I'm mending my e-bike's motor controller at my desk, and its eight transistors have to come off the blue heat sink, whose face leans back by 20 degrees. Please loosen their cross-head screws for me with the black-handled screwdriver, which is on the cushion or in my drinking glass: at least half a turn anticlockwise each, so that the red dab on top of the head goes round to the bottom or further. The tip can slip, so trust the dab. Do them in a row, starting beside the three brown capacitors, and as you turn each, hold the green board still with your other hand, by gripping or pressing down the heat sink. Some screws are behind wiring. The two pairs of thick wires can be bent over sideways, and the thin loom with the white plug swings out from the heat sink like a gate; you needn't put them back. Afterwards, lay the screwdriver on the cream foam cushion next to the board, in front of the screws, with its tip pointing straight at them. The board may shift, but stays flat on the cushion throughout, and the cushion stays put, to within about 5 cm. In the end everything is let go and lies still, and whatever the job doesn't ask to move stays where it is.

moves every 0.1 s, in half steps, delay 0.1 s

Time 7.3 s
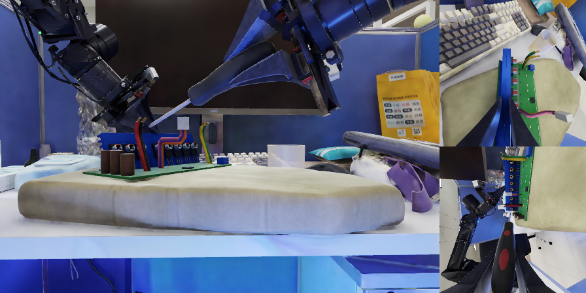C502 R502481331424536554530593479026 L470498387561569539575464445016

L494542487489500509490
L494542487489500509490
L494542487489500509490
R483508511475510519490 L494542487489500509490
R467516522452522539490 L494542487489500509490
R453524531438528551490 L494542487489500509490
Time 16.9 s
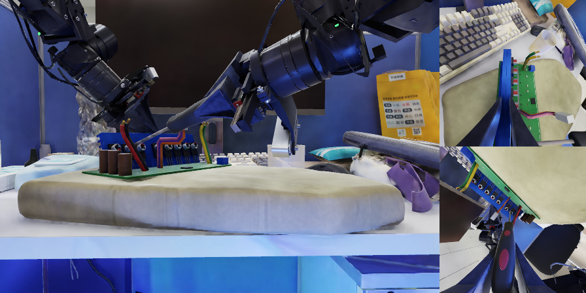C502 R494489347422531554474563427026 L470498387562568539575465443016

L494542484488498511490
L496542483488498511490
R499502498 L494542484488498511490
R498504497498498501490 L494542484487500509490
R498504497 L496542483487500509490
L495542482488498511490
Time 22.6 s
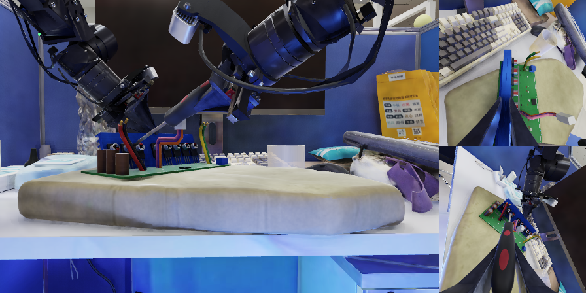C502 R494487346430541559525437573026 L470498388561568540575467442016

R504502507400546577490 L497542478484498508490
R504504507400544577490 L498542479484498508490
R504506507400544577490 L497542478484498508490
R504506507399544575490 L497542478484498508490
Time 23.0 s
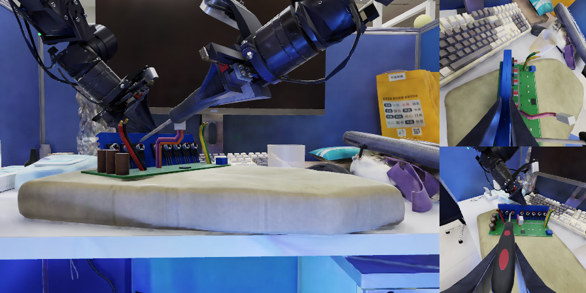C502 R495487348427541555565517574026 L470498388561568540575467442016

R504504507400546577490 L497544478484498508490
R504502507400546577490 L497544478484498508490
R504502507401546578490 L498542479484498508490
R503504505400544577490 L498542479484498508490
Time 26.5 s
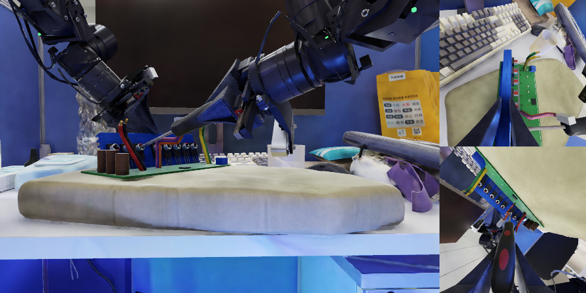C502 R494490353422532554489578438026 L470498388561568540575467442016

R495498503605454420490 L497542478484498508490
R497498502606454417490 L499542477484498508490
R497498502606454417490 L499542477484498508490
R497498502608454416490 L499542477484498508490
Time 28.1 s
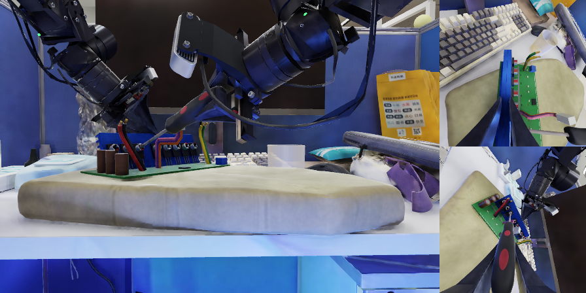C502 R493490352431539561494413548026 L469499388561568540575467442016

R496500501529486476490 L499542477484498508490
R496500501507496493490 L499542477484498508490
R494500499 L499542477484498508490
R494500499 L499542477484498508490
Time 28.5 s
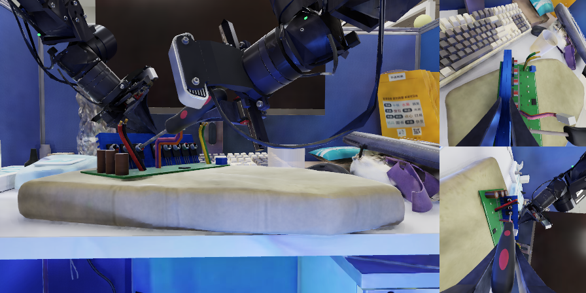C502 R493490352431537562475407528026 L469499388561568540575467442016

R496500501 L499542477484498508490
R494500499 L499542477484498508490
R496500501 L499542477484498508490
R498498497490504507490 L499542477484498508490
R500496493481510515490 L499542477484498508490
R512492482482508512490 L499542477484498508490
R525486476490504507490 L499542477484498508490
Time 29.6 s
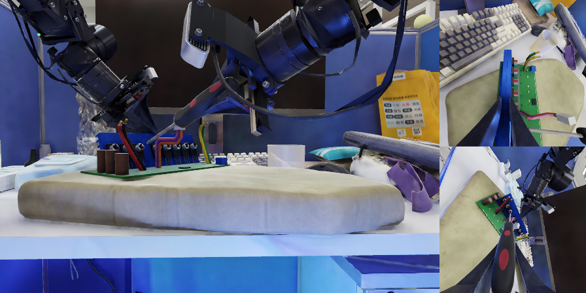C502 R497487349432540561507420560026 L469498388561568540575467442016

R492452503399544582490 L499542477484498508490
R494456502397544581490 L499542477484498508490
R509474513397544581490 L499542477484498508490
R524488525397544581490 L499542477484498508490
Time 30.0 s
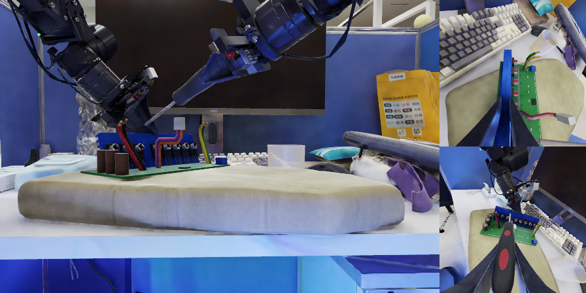C502 R496479351429541557555482581026 L469498388561568540575467442016

R531498535397546581490 L499542477484498508490
R528500534397544581490 L499542477484498508490
R515518519399542582490 L499542477484498508490
R505534504401544583490 L499542477484498508490
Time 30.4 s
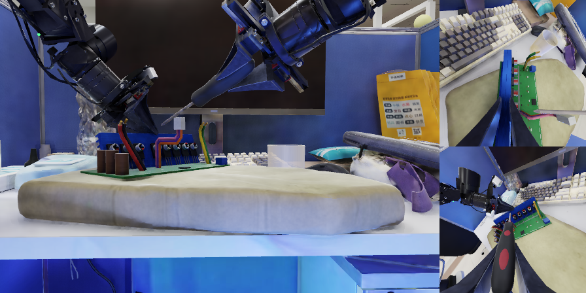C502 R502479358427540555567557547026 L469498388561568540575467442016

R497544495401544583490 L499542477484498508490
R498544497401544583490 L499542477484498508490
R497520502401544583490 L499542477484498508490
R497502502403544582490 L499542477484498508490
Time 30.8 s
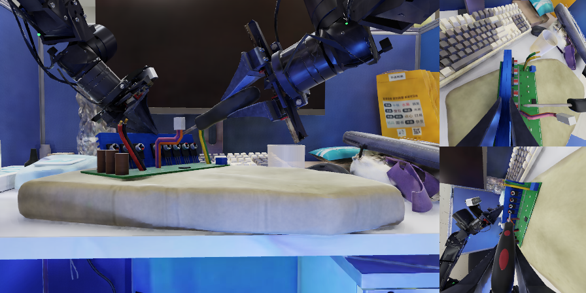C502 R503489357424537554532593481026 L469498388561568540575467442016

R493492504404546583490 L499542477484498508490
R490500507403546582490 L499542477484498508490
R493502504436530552490 L499542477484498508490
R497498502472512523490 L499542477484498508490
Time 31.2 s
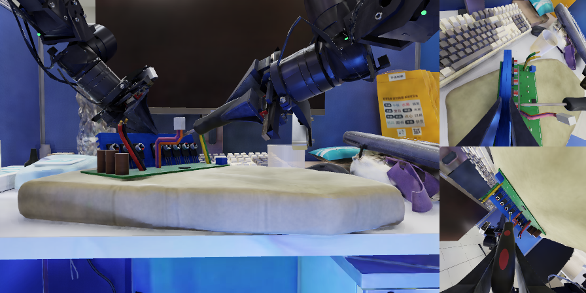C502 R502489358424532557478569431026 L469498388561568540575467442016

R498496501493504507490 L499542477484498508490
L499542477484498508490
L499542477484498508490
L499542477484498508490
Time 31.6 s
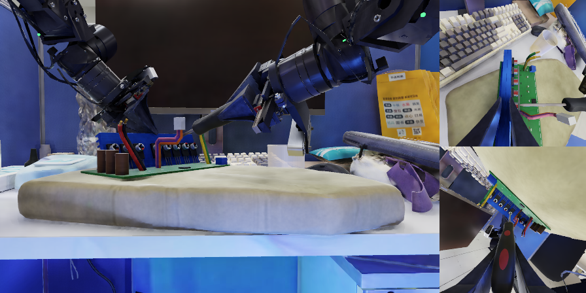C502 R501489358424531557470562427026 L469498388561568540575467442016

L499542477484498508490
L499542477484498508490
R491502508500498500490 L499542477484498508490
R481506518 L499542477484498508490
R484506513 L499542477484498508490
R494502506 L499542477484498508490
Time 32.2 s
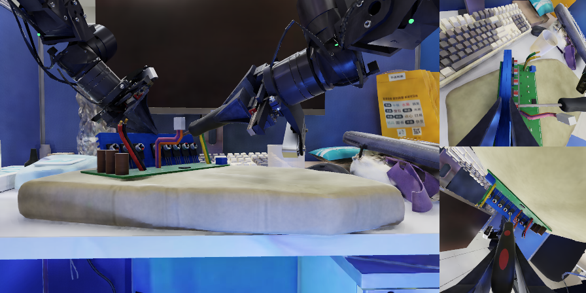C502 R500490360424531557471562427026 L469498388561568540575467442016

R497500502 L499542477484498508490
R497500502 L499542477484498508490
L499542477484498508490
R497500502 L499542477484498508490
L499542477484498508490
L499542477484498508490
R497500502538482470490 L499542477484498508490
R498498504574466441490 L499542477484498508490
R497498502598456423490 L501542476484498508490
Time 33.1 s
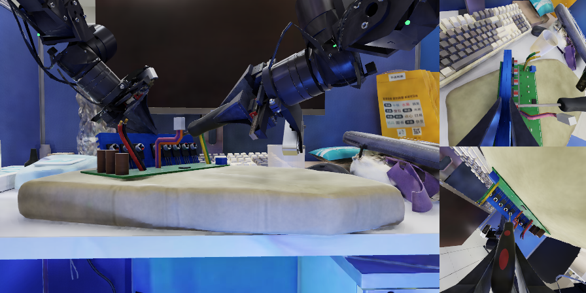C502 R499490360423532556482573434026 L469499388561568540575467443016

R496500501604452418490 L499542477484498508490
R496500501606452417490 L501542476484500508490
R496500501606452417490 L501542476484500508490
R496498501606454417490 L501542476483500507490
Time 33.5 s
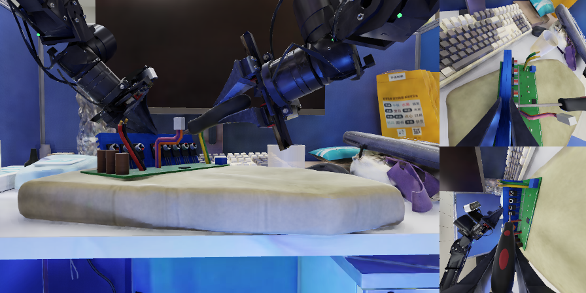C502 R499490360423535553536593491026 L469499388561568541575467443016

R496498501606454417490 L501542476483500507490
R496496501608454416490 L501542476483500507490
R496496501608452416490 L501542476483500507490
R494496499606452417490 L501542476483500507490
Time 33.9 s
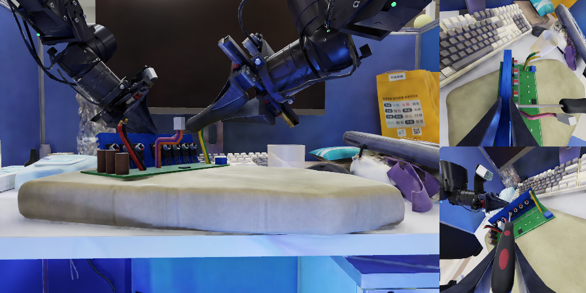C502 R499490360425539553566549557026 L469499388561568541575467443016

R493496497606452417490 L501542476483500507490
R493498497606452417490 L501542476483500507490
R493498497606452417490 L501542476483500507490
R493500497607452419490 L501542476483500507490
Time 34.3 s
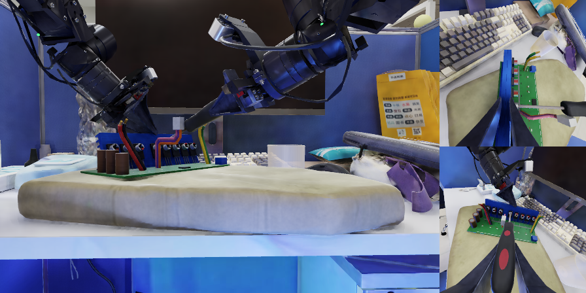C502 R499490360428541556548470583026 L469499388561568541575467443016

R495500496607452419490 L501542476483500507490
R496500498606452417490 L501542476483500507490
R496500498606452417490 L501542476483500507490
R499498496558472454490 L501542476483500507490
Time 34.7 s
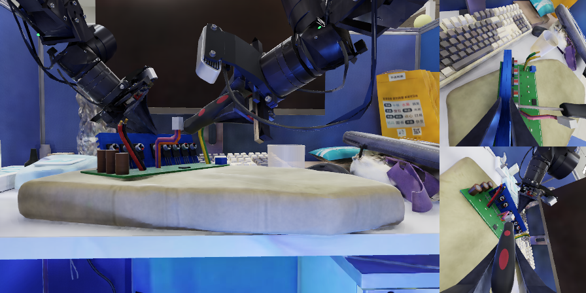C502 R499490360430539560494413549026 L469499388561568541575467443016

R501496494509494492490 L501542476483500507490
R513492484492502506490 L501542476483500507490
R525488473493502504490 L501542476483500507490
R519490482461516531490 L501542476483500507490
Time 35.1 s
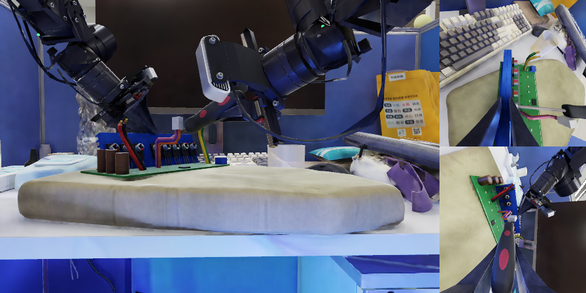C502 R500489358431538561482408536026 L469498388561568541575467443016

R511498495426532559490 L501542476483500507490
R506502501403542574490 L501542476483500507490
R506498506399544579490 L501542476483500507490
R507498507397544581490 L501542476483500507490
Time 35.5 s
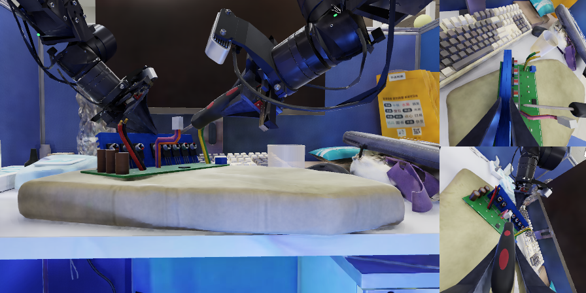C502 R502488358430539560521431570026 L469498388561568541575467443016

R507504507397544581490 L501542476483500507490
R506504506397544581490 L501542476483500507490
R507502507397544581490 L501542476483500507490
R507502507396544582490 L501542476483500507490
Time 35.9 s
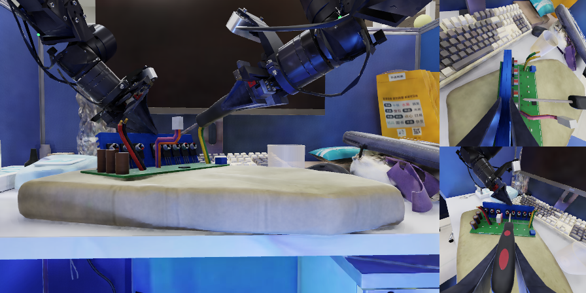C502 R504488360428540557563501578026 L469498388561568541575467443016

R507502507396544582490 L501542476483500507490
R506500508397544581490 L501542476483500507490
R506496508400544581490 L501542476483500507490
R503494505400546581490 L501542476483500507490
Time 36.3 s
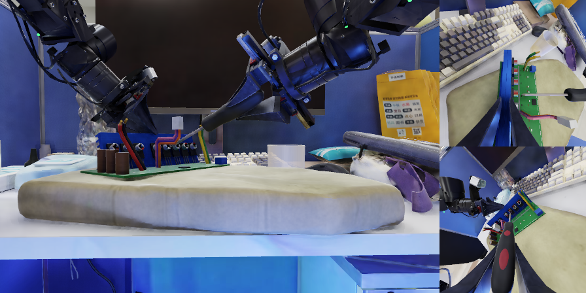C502 R505489362426539554561572533026 L469498388561568541575467443016

R501496502400544581490 L501542476483500507490
R501500497400544581490 L501542476483500507490
R501504497399544579490 L501542476483500507490
R496504501399546579490 L501542476483500507490
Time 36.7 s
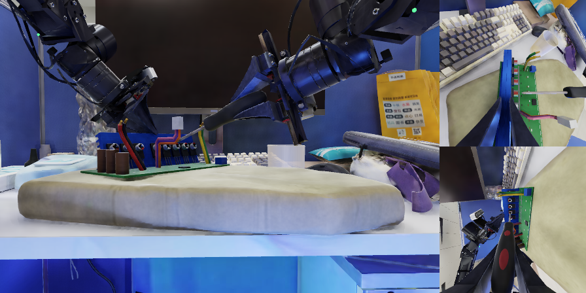C502 R505488363424535555518593467026 L469498388561568541575467443016

R493504504400546581490 L501542476483500507490
R495504503435530553490 L501542476483500507490
R498502501471512524490 L501542476483500507490
R501500502492504506490 L501542476483500507490
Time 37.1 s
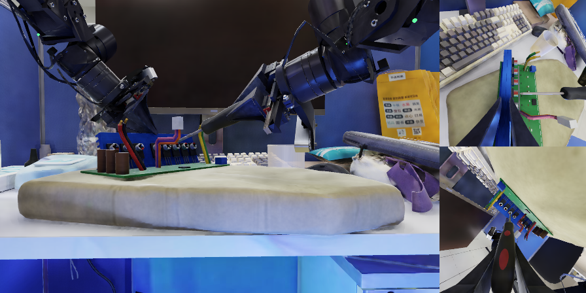C502 R505489363424532557473564428026 L469498388561568541575467443016

L501542476483500507490
L501542476483500507490
L501542476483500507490
L501542476483500507490
L501542476483500507490
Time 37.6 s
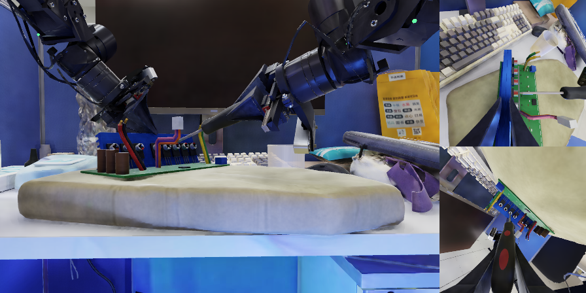C502 R505489363425532557471562427026 L469498388561568541575467443016

L501542476483500507490
L502540477484500508490
L502540477484500508490
L502540477486498507490
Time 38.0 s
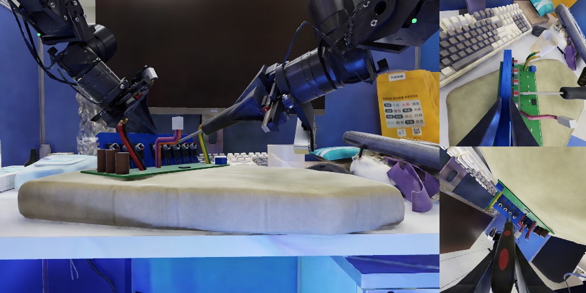C502 R505489363425533557471562427026 L469498388561568540575467443016

L502540477486498507490
L500540478486500507490
L500540478486500507490
L502538477486500507490
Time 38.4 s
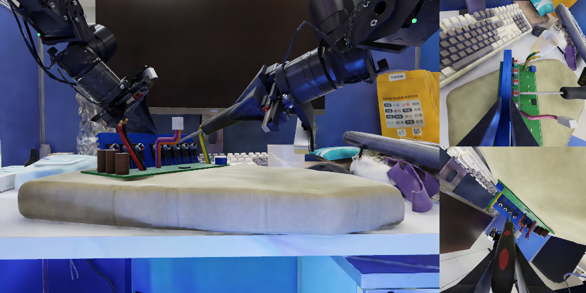C502 R505489363425533557471562427026 L469499388561568541575467443016

R491504508 L500538478483498507490
R482508517500498500490 L500540478483498507490
R486508512 L500540478486500507490
R493506504 L502540477486500507490
R492506503 L503538476486500507490
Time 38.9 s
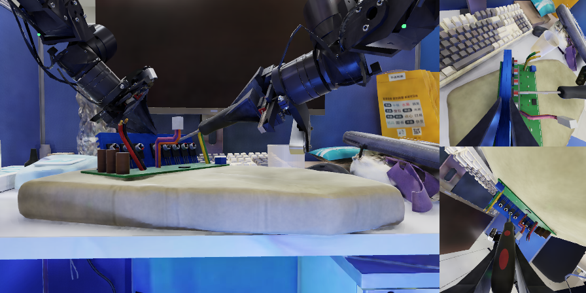C502 R504489365424532556472562426026 L469499389560569541576467444016

R492504503 L503538476486500507490
R494504502 L503538476486500507490
R493504500 L503538476486502507490
R493504500 L502538474486502507490
R493504500 L502538474486502507490
R492506503483508514490 L502538474486502507490
R492506503466516528490 L502538474486502507490
R492504503510496493490 L502538474486502507490
R493502504562472452490 L502538474484502506490
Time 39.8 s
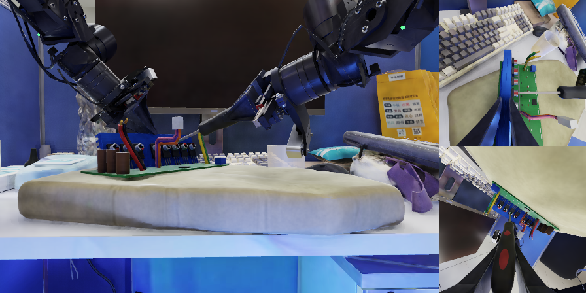C502 R503490365424532556465553423026 L469499389560569541576467444016

R493502504595456427490 L502538474486502507490
R493502504604452421490 L502538474486502507490
R498500504607452419490 L504538473484502506490
R498500504609452418490 L504538473484502506490
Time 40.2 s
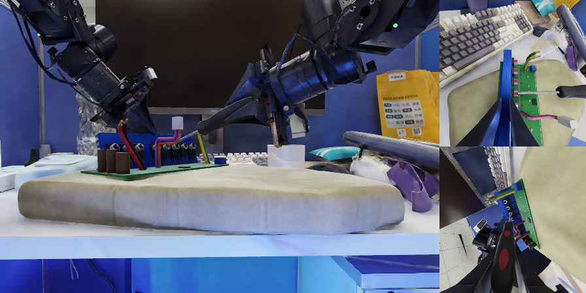C502 R503490366423535554511590458026 L469499389560569541576467444016

R497498502609452418490 L502538474484502506490
R497498502609452418490 L504538473484502506490
R496498501609452418490 L504538473484502506490
R494498502609452418490 L502538474484502506490
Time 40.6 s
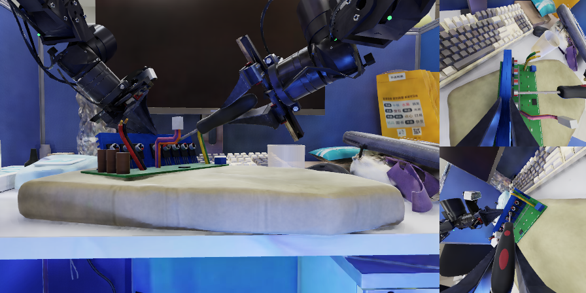C502 R503490366424538552561571537026 L469499389560569541576467444016

R493498500609452418490 L504538473484502506490
R493498500609452418490 L504538473484502506490
R493498497609452418490 L504538473484502506490
R493498497609452418490 L502538474484502506490
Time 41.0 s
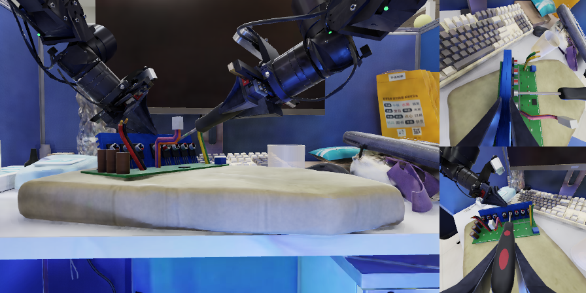C502 R502490366426541554562508578026 L469499389560569541576467444016

R493500497609452418490 L502538474484502506490
R494502499607452419490 L504538473484502506490
R496502501607450419490 L504538473484502506490
R497502499607450419490 L504538473484502506490
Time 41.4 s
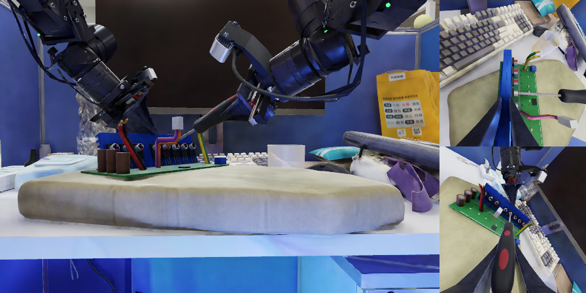C502 R502490365429540558521434572026 L469499389560569541576467444016

R496504498609450418490 L502538474484502506490
R497504499607450419490 L502538474484502506490
R497504499607450419490 L504538473484502506490
R497504499605450420490 L504538473484502506490
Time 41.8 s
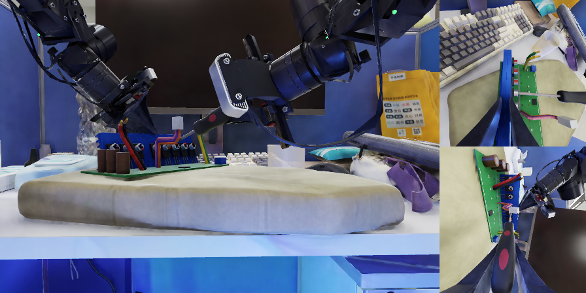C502 R502490365430537561463408513026 L469499389560569541576467444016

R498504501605450420490 L502538474484502506490
R498504501605450420490 L502538474484502506490
R502504499559472456490 L504538473484502506490
R504502495512494492490 L504538473484502506490
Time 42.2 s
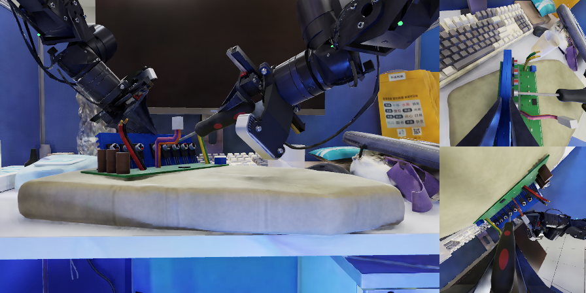C502 R503490365428534560433445450026 L469499389560569541576467444016

R514496486493502507490 L502538474484502506490
R527490475493502504490 L504538473484502506490
R519490482461516528490 L504538473484502506490
R504496492428532555490 L502538474484502506490
